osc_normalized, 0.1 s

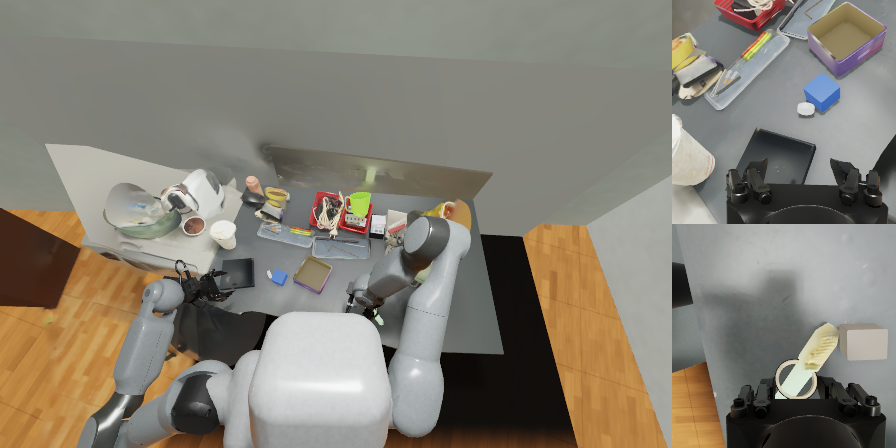R 278 -211 27, -6 -17 -98, 95 -32 -1, 47. L 347 335 153, 41 -36 -84, -85 -49 -20, 73. Camera 42 -46 1295, 44 -1 -90, 2 -100 2

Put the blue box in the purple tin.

[-0.001, 0.001, 0.028, 0.002, -0.003, 0.000, 0.96, 0.024, -0.074, -0.038, 0.057, 0.032, -0.090, -0.62]
